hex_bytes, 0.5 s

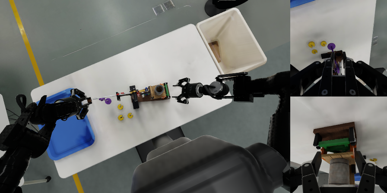R 170 835 130, -60 80 8, -9 3 -100, 62. L -269 682 62, 21 94 27, -16 -24 96, 22. Camera 926, 0 99 12, 100 0 0

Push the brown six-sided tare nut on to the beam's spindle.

8008008008008008004AC8037F7801800800800FFF
